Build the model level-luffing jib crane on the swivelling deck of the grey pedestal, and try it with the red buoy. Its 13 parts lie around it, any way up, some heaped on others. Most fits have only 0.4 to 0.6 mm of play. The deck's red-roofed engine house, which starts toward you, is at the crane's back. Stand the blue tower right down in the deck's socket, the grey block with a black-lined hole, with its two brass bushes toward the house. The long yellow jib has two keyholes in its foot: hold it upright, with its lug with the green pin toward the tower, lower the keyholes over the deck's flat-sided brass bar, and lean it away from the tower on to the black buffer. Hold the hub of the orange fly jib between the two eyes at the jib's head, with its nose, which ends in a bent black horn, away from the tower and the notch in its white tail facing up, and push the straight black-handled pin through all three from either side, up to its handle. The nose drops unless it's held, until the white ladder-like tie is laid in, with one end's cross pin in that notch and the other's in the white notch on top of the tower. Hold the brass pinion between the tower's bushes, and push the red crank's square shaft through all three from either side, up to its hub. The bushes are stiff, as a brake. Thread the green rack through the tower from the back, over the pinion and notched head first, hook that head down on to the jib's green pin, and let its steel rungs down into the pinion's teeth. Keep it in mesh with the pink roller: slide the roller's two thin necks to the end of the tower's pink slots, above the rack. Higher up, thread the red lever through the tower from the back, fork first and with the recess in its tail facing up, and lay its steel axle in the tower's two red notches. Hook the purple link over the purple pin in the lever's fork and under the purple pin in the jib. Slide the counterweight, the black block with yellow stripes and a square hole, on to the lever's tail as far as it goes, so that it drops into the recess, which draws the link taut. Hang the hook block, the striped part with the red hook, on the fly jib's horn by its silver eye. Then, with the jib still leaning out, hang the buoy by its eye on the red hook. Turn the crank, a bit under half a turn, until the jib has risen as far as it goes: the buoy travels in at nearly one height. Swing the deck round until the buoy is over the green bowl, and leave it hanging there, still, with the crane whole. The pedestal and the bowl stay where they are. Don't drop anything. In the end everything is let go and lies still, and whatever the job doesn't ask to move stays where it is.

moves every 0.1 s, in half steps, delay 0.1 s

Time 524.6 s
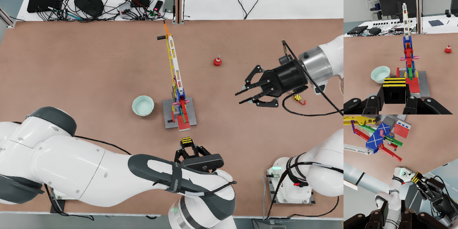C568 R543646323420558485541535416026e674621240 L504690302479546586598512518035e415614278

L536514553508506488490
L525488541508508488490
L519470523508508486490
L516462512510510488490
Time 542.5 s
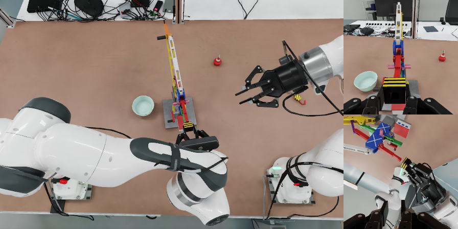C568 R543645323420558485541535416026e674621241 L507694318485544589599502516035e413611282

L500502508
L498502508
L498502510
L498502510
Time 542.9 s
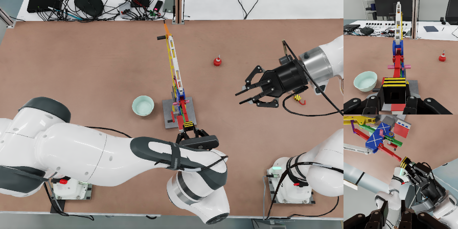C568 R543645323420558485541535416026e674621241 L506694319484544589599502516035e413611282

L498500510
L498500512
L498498512
L498498512
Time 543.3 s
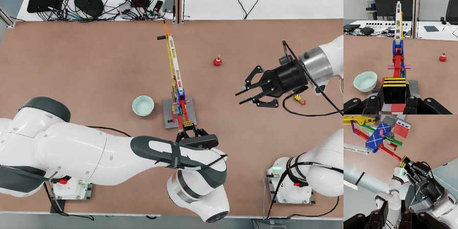C568 R543645323420558485541535416026e674621241 L506695320484544588599502517035e413611282

L498498512
L498498512
L498498512
L500498510
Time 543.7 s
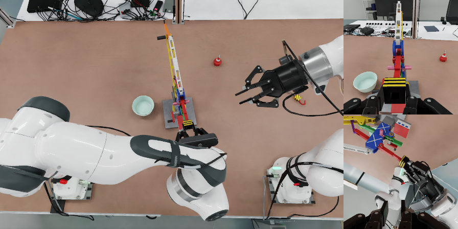C568 R543645323420558485541535416026e674621241 L506695320484544588599502517035e413611282

L500498512
L500498512
L500498510
L498498510
L500498508
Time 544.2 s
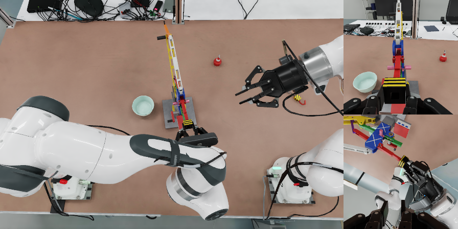C568 R543645323420558485541535416026e674621241 L506695321484544588599502517035e413611283

L498498506
L500500506
L500500506
L500500506
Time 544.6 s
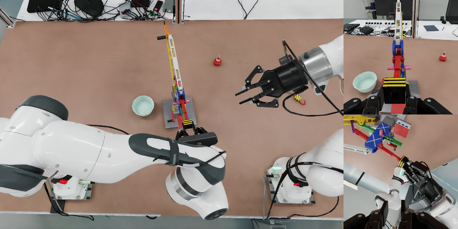C568 R543645323420558485541535416026e674621241 L506695321485545588599502516035e412611283

L500500506
L500500506
L500500506
L500498504
L502498500
L504496494
L504496488
L506494484
L506494484
L505492482
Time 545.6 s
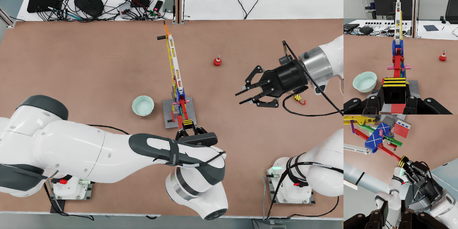C568 R543645323420558485541535416026e674621241 L506695321485545588599502516035e412611283

L505492478
L505492480
L505492480
L505492482
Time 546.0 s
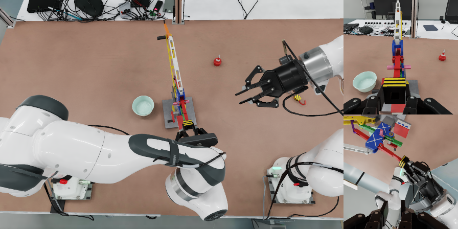C568 R543645323420558485541535416026e674621241 L506695320485545588599502516035e412611283

L505492482
L505492482
L505492482
L505492482
L508492486
L508496490
L506500496
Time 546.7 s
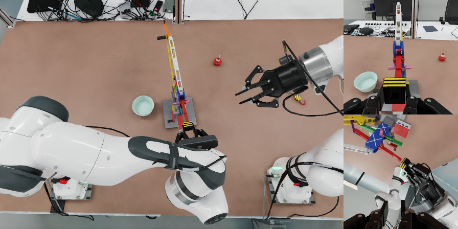C568 R543645323420558485541535416026e674621241 L506693318485544589599502516035e412611282

L506506500
L504508502
L502508502
L502506502
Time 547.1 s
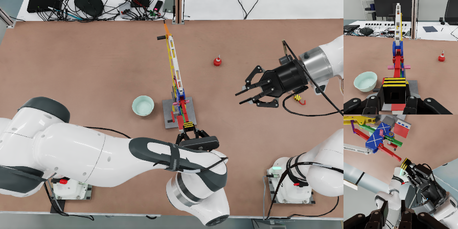C568 R543645323420558485541535416026e674621241 L507693318485544589599502516035e413611282

hold
hold
L498496500
L498496500
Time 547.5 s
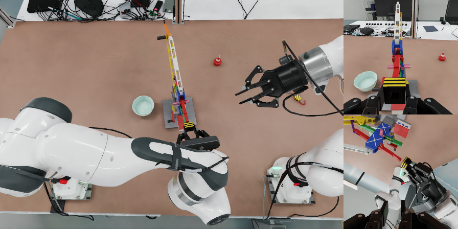C568 R543645323420558485541535416026e674621241 L507694318484544589599502516035e414612282

hold
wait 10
L496500502
L496500504
L496502504
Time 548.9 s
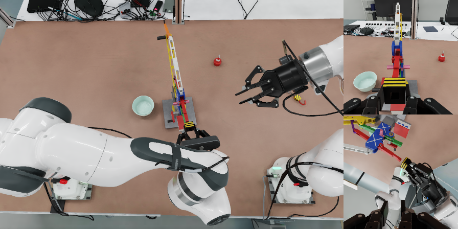C568 R543645323420558485541535416026e674621241 L507693318485544589599502516035e413612282

L494502506
L494504508
L494504508
L494506510
L494506510
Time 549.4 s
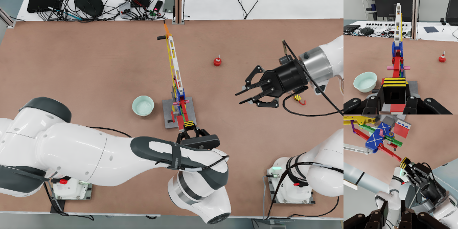C568 R543645323420558485541535416026e674621241 L507693319484543589599502517035e413612282

L494506510
L496506512
L496508512
L496508512
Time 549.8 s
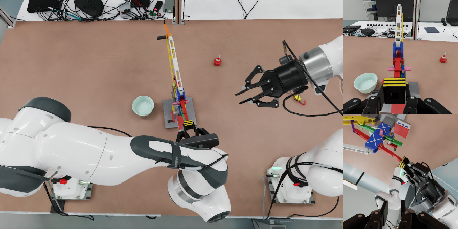C568 R543645323420558485541535416026e674621241 L506693320483543589598502517035e413611282

L498508512
L498508512
L500508510
L500508510
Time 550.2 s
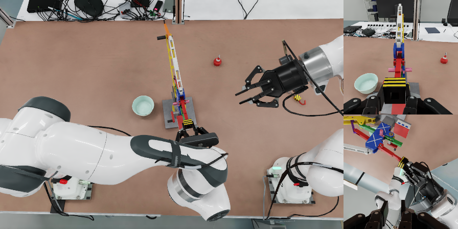C568 R543645323420558485541535416026e674621241 L506693321483543589598502518035e413611282

L502508510
L502510510
L502508510
L500506508
L500502506
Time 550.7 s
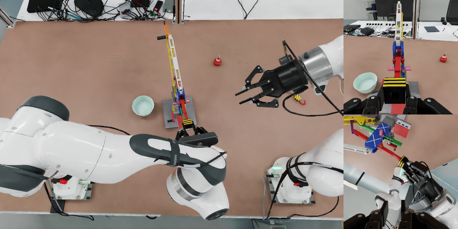C568 R543645323420558485541535416026e674621241 L506694321484544588599502517035e413611283

L500500506
L500498506
L500498506
L500498506
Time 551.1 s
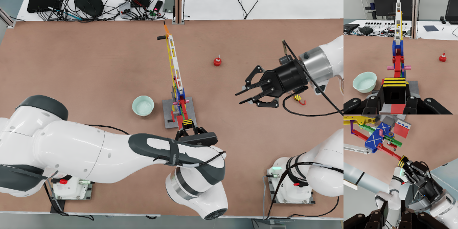C568 R543645323420558485541535416026e674621241 L506694321485544588599502516035e412611283

L500498506
L500498506
L502498504
L502498504
L502496498
L504496494
L504496488
L505494482
L505494482
L505494480
L505494478
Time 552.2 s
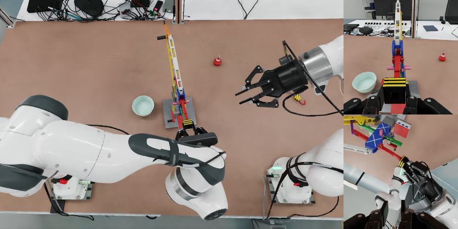C568 R543645323420558485541535416026e674621240 L506694321485544588599502516035e412611283

L505494478
L505494480
L505494480
L505494480
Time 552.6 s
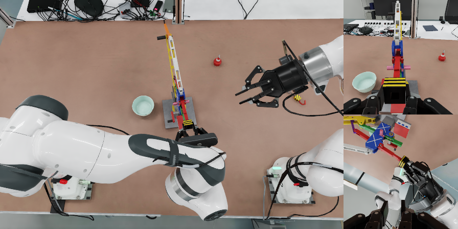C568 R543645323420558485541535416026e674621240 L506694320485544588599502515035e412611283

L505494482
L508496484
L508500490
L506506494
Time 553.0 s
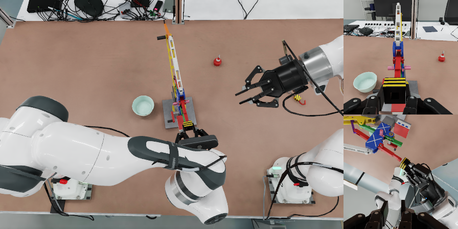C568 R543645323420558485541535416026e674621240 L506693318485544589599501515035e412611282

L504510498
L502510500
L502506502
hold
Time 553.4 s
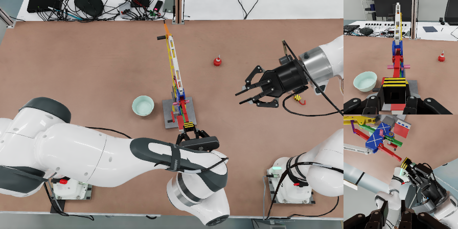C568 R543645323420558485541535416026e674621240 L507694318485543589599502516035e413611282

hold
L498496502
L496498502
L496498500
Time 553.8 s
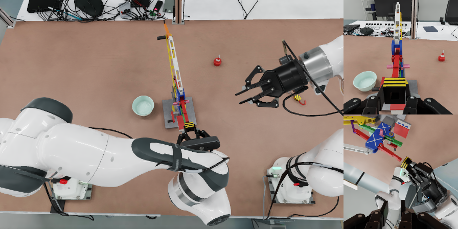C568 R543645323420558485541535416026e674621240 L507694318485543589599502516035e414612282

L496498500
L496498498
L496498498
L496498498
L496498500
L496498500
L496500500
L496500500
L496500500
L496500500
L496500500
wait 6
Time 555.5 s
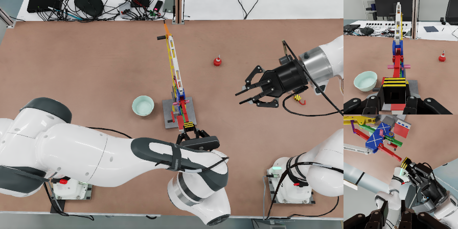C568 R543645323420558485541535416026e674621240 L507694318484544589599502517035e413612282

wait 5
L502502502
L502502506
L500502508
L500502510
L500502510
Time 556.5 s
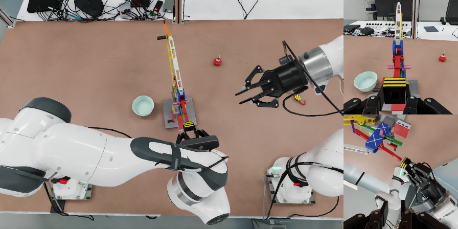C568 R543645323420558485541535416026e674621240 L507694319484544589599502517035e413612282

L500502510
L500502510
L500502510
L498502512
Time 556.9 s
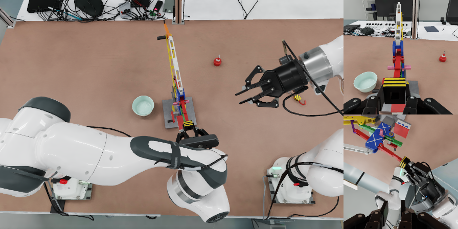C568 R543645323420558485541535416026e674621240 L506694320484544589599502517035e413611282

L500502512
L500502512
L500502512
L500500510
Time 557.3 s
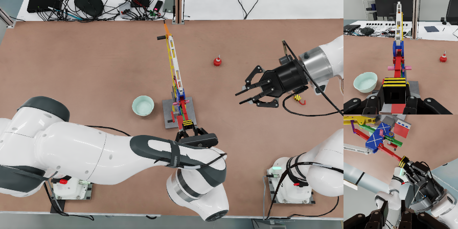C568 R543645323420558485541535416026e674621240 L506694320484544589599502517035e413611282

L502500510
L502500508
L502500508
L502500508
L502500508
L502500506
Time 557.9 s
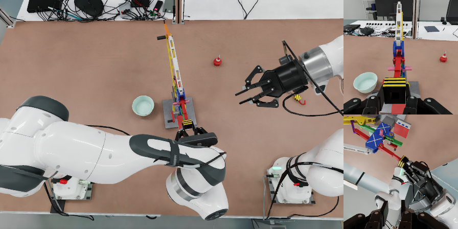C568 R543645323420558485541535416026e674621240 L506695321484544588599502517035e412611283

L502500504
hold
hold
L504498498
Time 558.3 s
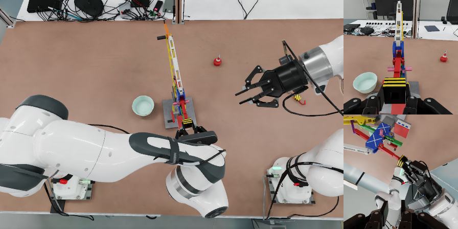C568 R543645323420558485541535416026e674621240 L506695322484544588599502517035e412611283

L504498498
L504498500
hold
hold
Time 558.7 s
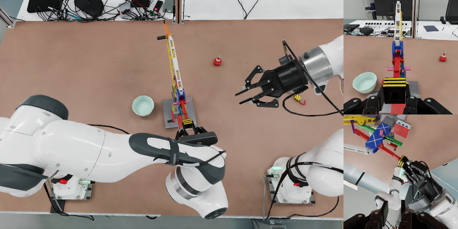C568 R543645323420558485541535416026e674621240 L506695322485544588599502516035e412611283

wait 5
L500502502502500500490
L498502504504500500490
L498504508506500500490
L496506510508500500490
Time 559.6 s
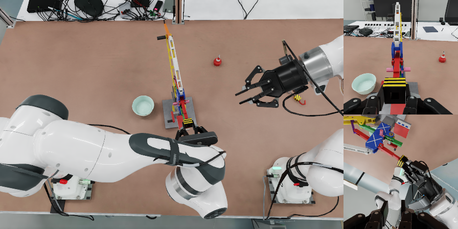C568 R543645323420558485541535416026e674621240 L506694322485543589599502515035e412611283

L496508512508498500490
L494510514508498500490
L494510514506496500490
L496510516502496498490
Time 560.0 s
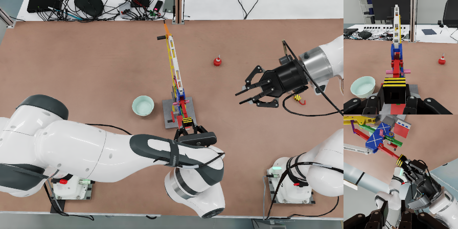C568 R543645323420558485541535416026e674621240 L506695324486541590599503514035e412611283

L497508518498496498490
L499508518
L499510518
L499510518500498498490
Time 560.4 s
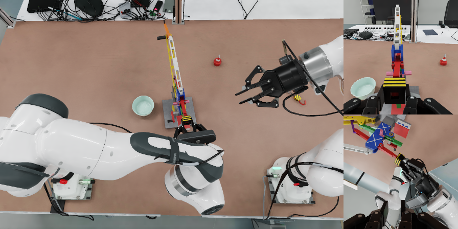C568 R543645323420558485541535416026e674621240 L505695326485540590599503515035e412611284

L497508518504498498490
L499508518
L499510518506500498490
L499510520
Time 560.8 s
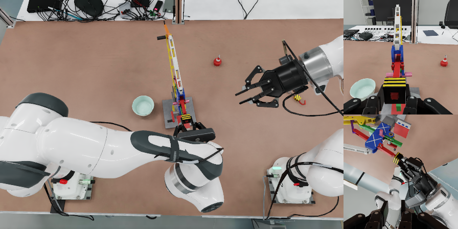C568 R543645323420558485541535416026e674621240 L505696327485540591599503515035e412611284

L497512522
L497512522504498498490
L499514520
L498514514506496498490
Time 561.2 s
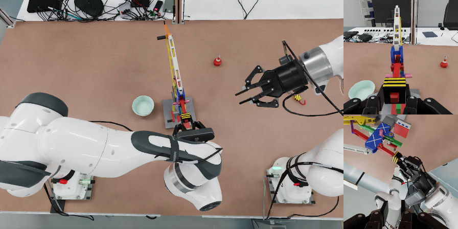C568 R543645323420558485541535416026e674621240 L504696329485538591599503514035e412611285

L500514510508496500490
L502516508510498500490
L500514504512496500490
L500512502510496500490
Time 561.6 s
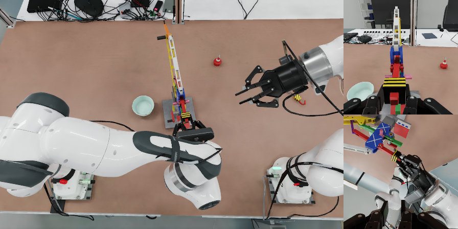C568 R543645323420558485541535416026e674621240 L504697330486536592599503514035e413611285

L498508500508496500490
L500506500506496500490
L498502502506496498490
L498502502506496498490
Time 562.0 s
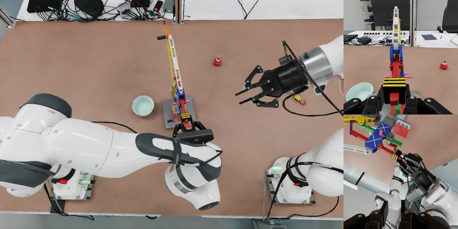C568 R543645323420558485541535416026e674621240 L504698330486534593599503514035e414612285

L500502502506496498490
hold
hold
hold
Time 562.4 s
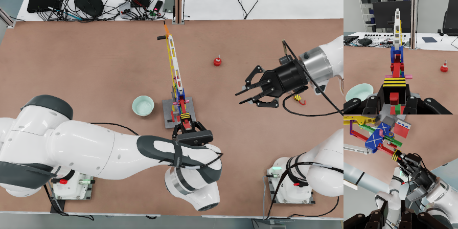C568 R543645323420558485541535416026e674621240 L504699330485532594599502515035e415613284

hold
hold
hold
hold
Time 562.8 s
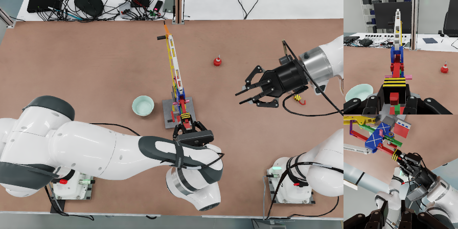C568 R543645323420558485541535416026e674621240 L504698330485531594599501516035e416613284

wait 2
L498502500
L498502498
L498502498500500500514
L498502496500500500509
L498502496500500500509
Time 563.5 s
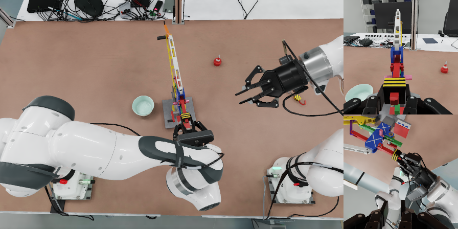C568 R543645323420558485541535416026e674621240 L504698330485531594599501516038e416613284

L498502496
L500504494
L502504492
L502504490
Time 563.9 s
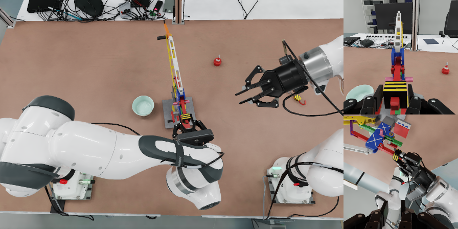C568 R543645323420558485541535416026e674621240 L504698331484531594599501516044e416613284

L502504492
L502504492
L500504492
L500504496
L500504498
hold
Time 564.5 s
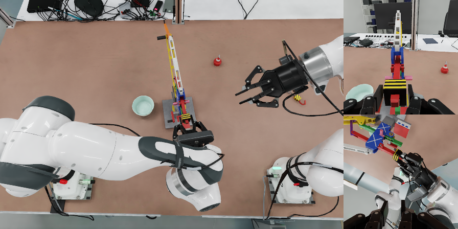C568 R543645323420558485541535416026e674621240 L504698330485531594599501516044e416613283

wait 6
R500504504502500498500 L500500498
R502506506
R509524522512498492500 L502496488
R517542540520494485500 L503494480
R536578571535488473500 L505484464
R549608599547482463500 L509474450
R568634620551474452500 L509444452498494500500
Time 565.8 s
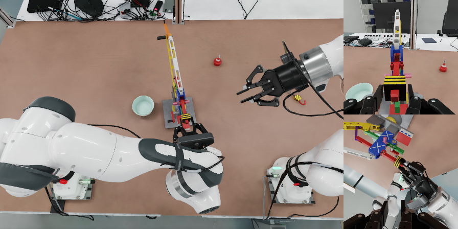C568 R547650326424564489546541421026e673620240 L505699327486532594599501514044e416613283

R580650632550468446500 L509418458498490500500
R596652633546460443507e416422553 L506380486492482500500
R608650629542454441507e412424561 L500352510488478500500
R624642620534448439510 L481342547476466499500
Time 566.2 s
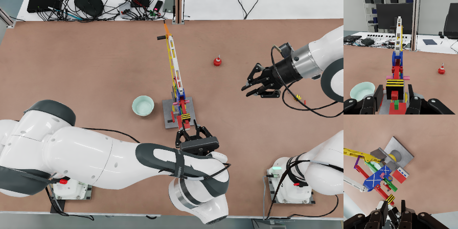C568 R559669341443582498567545441029e666614243 L507688322483533593598499519044e415613282

R634634616528444439500 L466346573466458495500
R641626606518440441506 L449386608452448487500
R649622598510436442500 L440424630443442482500
R657618589500432444506 L438468642439436474500
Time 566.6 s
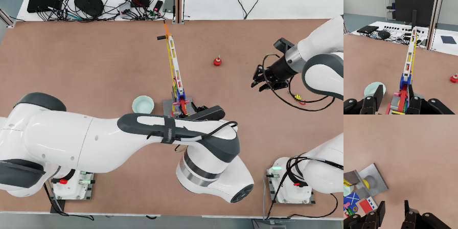C568 R579688356469595502590530468037e656607249 L503669332466549581592498539044e411610286

R665614585492430446500 L440496644439434468500
R670610579484430448507 L450512638441434462500
R674608577481430453500 L464516633445436456500
R674608575475430457505 L474510631450436449500
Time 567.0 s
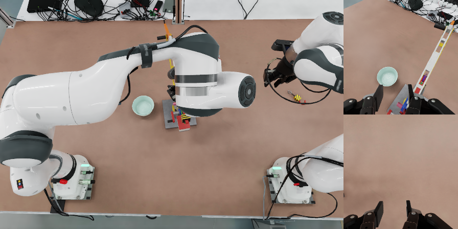C568 R602703366493600496600507500044e649601262 L492668354454576546572501570044e409609297

R676610573469430461500 L482504631454434445500
R674614573465432467500 L486494636460432443500
R672618575463436471500 L488486642464430441500
R666622573465440477500 L487470652470430439500
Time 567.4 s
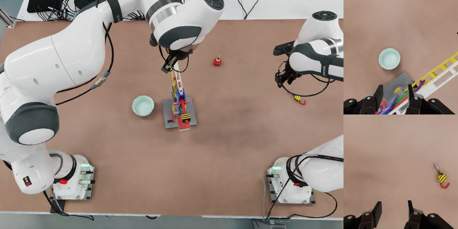C568 R626717374510598485595495532047e640597279 L486669374469594511544504590044e405610309

R662626571467444481500 L483460661472430439500
R648622560470450485500 L475444667476432437500
R633616548472454489500 L469434671480434439500
R609606533474462493500 L459426671486438438500
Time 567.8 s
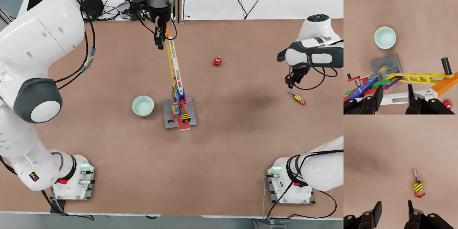C568 R647733382522595476583495555047e629599300 L481663398501599490510510599044e398611320

R589598521478470497500 L453420669490440440500
R568586510484478498500e477546593 L445420664492442444500
R552578502488484498500e486540574 L437422658494446446500
R534560499492490500500 L434434648499450450500
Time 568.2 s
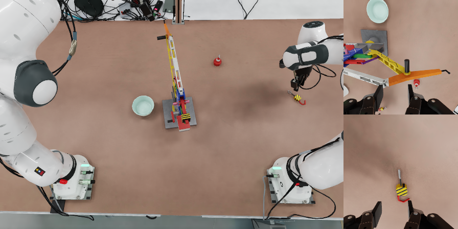C568 R659745384527592471575499566047e624605315 L472652423535593489483517597044e390612328

R524546499494492500500 L434444642501454452500
R516530502496492500500 L440462622503458458500
R512522504496492500500 L443476604503462464500
R510520504496492500500 L454490575503470472500
